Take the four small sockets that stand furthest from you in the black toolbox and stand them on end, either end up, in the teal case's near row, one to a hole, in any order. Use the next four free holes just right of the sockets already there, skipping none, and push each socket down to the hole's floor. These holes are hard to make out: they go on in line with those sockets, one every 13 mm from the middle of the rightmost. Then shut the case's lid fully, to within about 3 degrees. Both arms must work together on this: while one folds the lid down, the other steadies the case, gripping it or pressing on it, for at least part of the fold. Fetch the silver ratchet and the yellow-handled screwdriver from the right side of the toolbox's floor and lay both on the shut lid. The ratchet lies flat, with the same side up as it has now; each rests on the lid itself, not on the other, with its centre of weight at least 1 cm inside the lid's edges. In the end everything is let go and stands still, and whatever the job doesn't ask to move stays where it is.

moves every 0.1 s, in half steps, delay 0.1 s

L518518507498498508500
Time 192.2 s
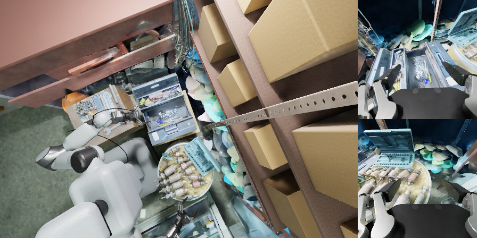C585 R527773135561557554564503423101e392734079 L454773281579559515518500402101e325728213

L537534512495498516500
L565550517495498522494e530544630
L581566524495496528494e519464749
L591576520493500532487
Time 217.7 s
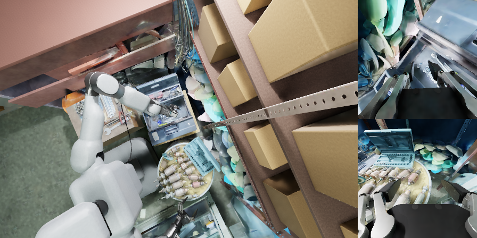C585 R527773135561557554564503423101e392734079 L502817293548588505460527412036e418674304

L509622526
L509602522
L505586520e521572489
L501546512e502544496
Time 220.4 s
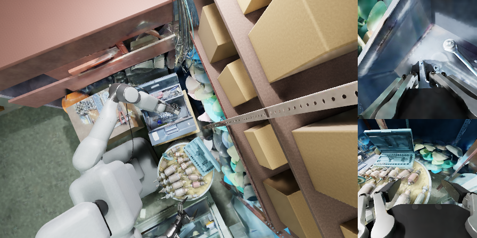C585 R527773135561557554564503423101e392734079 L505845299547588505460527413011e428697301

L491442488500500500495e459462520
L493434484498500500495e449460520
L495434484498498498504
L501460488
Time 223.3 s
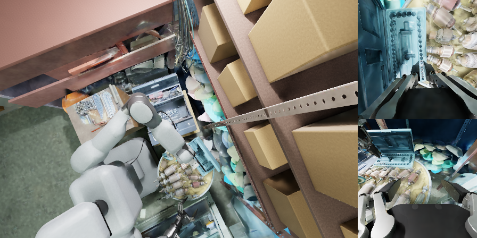C585 R527773135561557554564503423101e392734079 L526790205516597483421502439011e463664277

L504514496
L504500500
hold
hold
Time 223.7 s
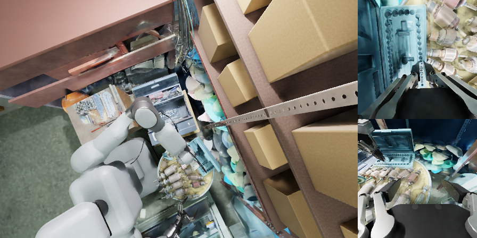C585 R527773135561557554564503423101e392734079 L526792205516597484421503439011e466665274

L504508496500500500490
L506516496
L502518498e513484477
L500514500e513474475
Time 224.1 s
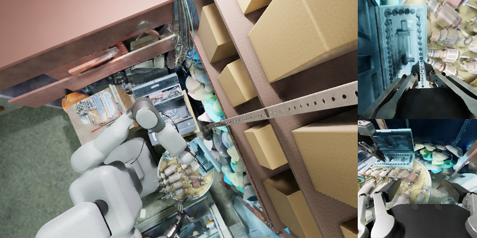C585 R527773135561557554564503423101e392734079 L526794204516597483421502439010e467665272

L500508504
L500508502
L502508500
L502510498e509488482
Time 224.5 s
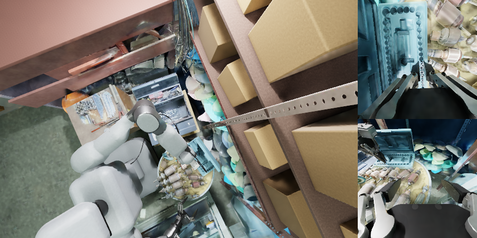C585 R527773135561557554564503423101e392734079 L527795205516597484421503439010e469662269

L500508496e509486480
L502504498
hold
hold
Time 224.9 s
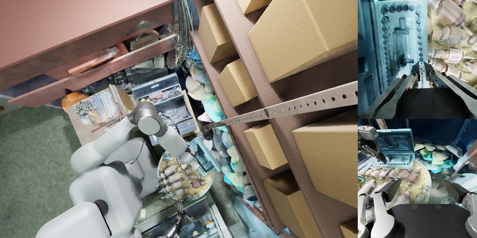C585 R527773135561557554564503423101e392734079 L527796205515598484421503439010e470661267

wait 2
L502502498498500500514
L502500498498500500511
L498486498500500498509
L494472498
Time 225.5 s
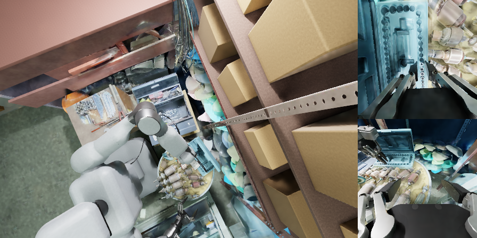C585 R527773135561557554564503423101e392734079 L527796205516597484421503439020e469661267

L486478491
L480490489
L482506493e502494494
L492512500e504498492
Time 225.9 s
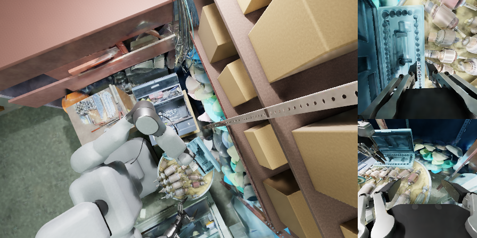C585 R527773135561557554564503423101e392734079 L525793203516597484421503439020e469659268

L496516502
L496516502
L492518502
L492522502
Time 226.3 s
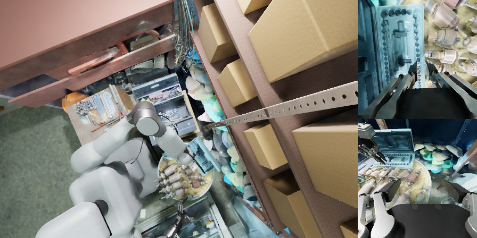C585 R527773135561557554564503423101e392734079 L525794203517597483421503439020e469659267

L490520502
L488518503
L484516505
L482514505
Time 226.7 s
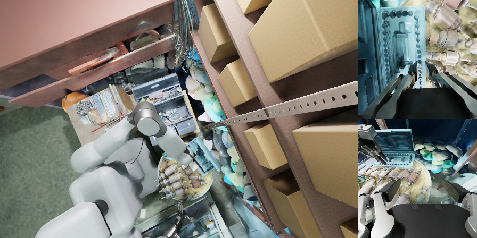C585 R527773135561557554564503423101e392734079 L526795203518597483421504439020e470660267

L482514503
L492504498
L494502498
L494502498
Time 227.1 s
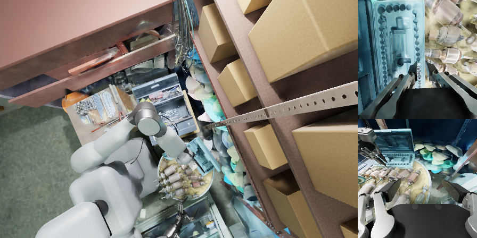C585 R527773135561557554564503423101e392734079 L525797203517597484421503439021e469659267

L494502498
L494502498
L494502498
L496502498
L496502498
L496502498
L496502498
L496502498
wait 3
L494472504500498502500
L490444510498494500500
L485444555498472494500
L485460601498452490500
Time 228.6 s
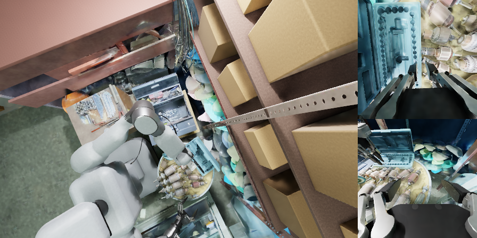C585 R527773135561557554564503423101e392734079 L521790207518597485427503432021e464656272

L472478619498446490505
L470486621498444490505
L468488621498444490506
L470488623498442490500
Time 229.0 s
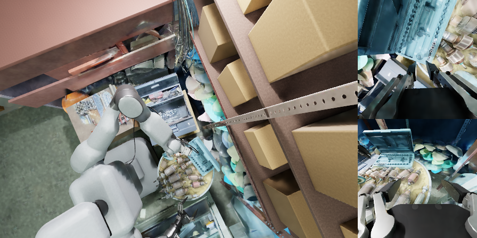C585 R527773135561557554564503423101e392734079 L514788228527596491455504411025e450655285

L470488623498442490505
L472488623498442490500
L472488625498442490505e393530555
L472488627498442490500e390540551
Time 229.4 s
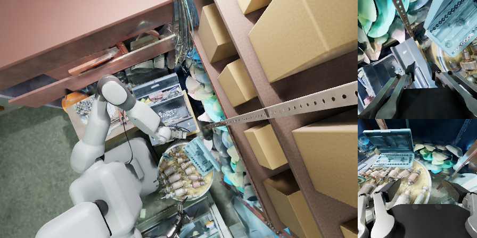C585 R527773135561557554564503423101e392734079 L507787252533594503495505400030e432657296

L472498625496442490505
L474502627498442490500
L480532635498444492505
L488556640500446492500e453562518
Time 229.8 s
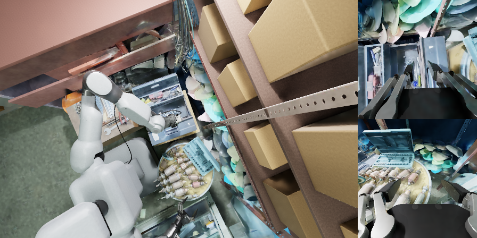C585 R527773135561557554564503423101e392734079 L500790278535592515539500408035e414666304

L498588626500460494500e485574513
L511608605500474494500
L518620583502484498500
L519624565504492500500
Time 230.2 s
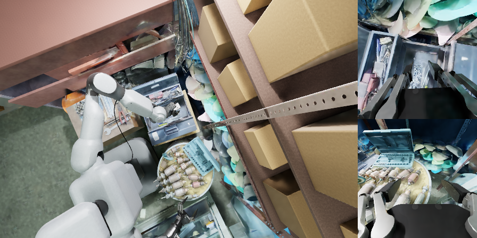C585 R527773135561557554564503423101e392734079 L501811296534592521557498418037e415680305

L514618549e536586492
L504612542e523590489
L499594530
L503574526
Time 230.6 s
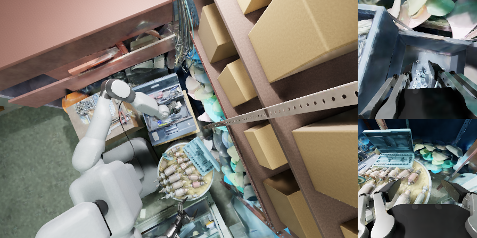C585 R527773135561557554564503423101e392734079 L501835301533592521557498418037e423693303

L505536524
L505506520
L509492518
L511490517
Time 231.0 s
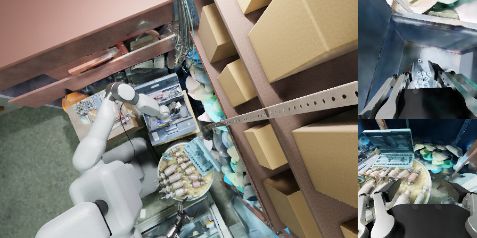C585 R527773135561557554564503423101e392734079 L501841302533592522558499418037e425698302

L509490516
L509490514
L509490514
L509490514
L509492514
L509492514
L507492514
L507492512
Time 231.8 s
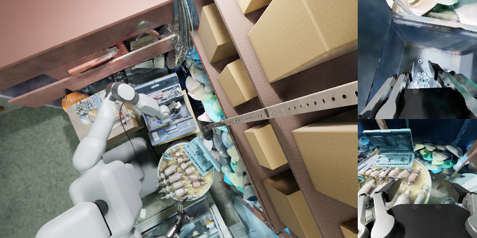C585 R527773135561557554564503423101e392734079 L502840303533592522558499418037e425698302

L505492512
L505492512
L505494512
L505494512
L505494512
L505494512
L506494510
L506494508
L502496506
L502496506
